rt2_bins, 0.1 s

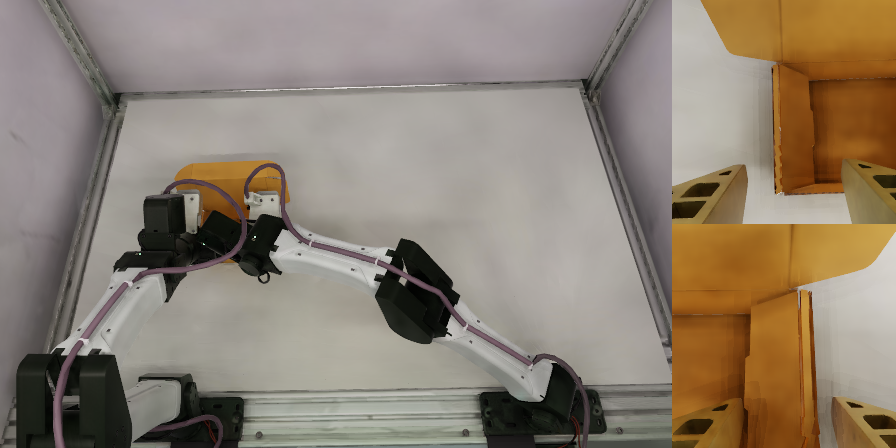R 331 168 43, 62 1 -78, 2 -100 0, 44. L 311 298 87, 63 0 -78, 2 -100 1, 47. Camera -141 21 943, 49 2 -87, -1 -100 -3

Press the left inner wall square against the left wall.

0 128 128 128 128 128 128 133 128 128 128 128 128 128 127
